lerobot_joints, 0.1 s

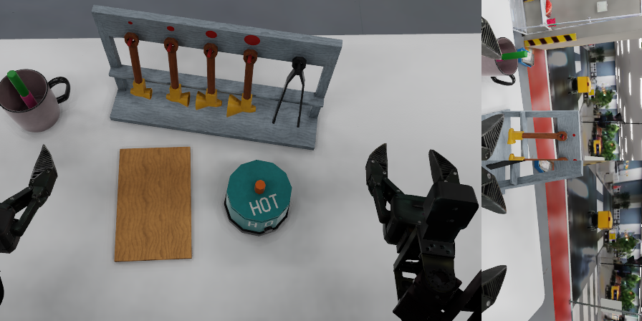R joints 11 -52 23 -126 -50 5 -51, 480 -283 166, 94 -16 -31, -16 -99 0, 68. L joints -20 77 -69 -113 56 -30 37, 486 301 171, 97 -12 -20, -12 -99 -1, 70. Camera 147 2 865, 41 -4 -91, -2 -100 3
{"right_j1.pos": 10.9, "right_j2.pos": -52.1, "right_j3.pos": 23.4, "right_j4.pos": -126.1, "right_j5.pos": -49.7, "right_j6.pos": 5.0, "right_j7.pos": -51.0, "right_grip.pos": 71, "left_j1.pos": -20.0, "left_j2.pos": 76.7, "left_j3.pos": -68.9, "left_j4.pos": -113.3, "left_j5.pos": 56.0, "left_j6.pos": -30.3, "left_j7.pos": 37.4, "left_grip.pos": 73}

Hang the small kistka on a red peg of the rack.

{"right_j1.pos": 12.5, "right_j2.pos": -53.5, "right_j3.pos": 22.1, "right_j4.pos": -126.5, "right_j5.pos": -50.3, "right_j6.pos": 3.8, "right_j7.pos": -50.5, "right_grip.pos": 71, "left_j1.pos": -19.2, "left_j2.pos": 78.0, "left_j3.pos": -69.3, "left_j4.pos": -113.7, "left_j5.pos": 56.1, "left_j6.pos": -31.5, "left_j7.pos": 37.0, "left_grip.pos": 73}
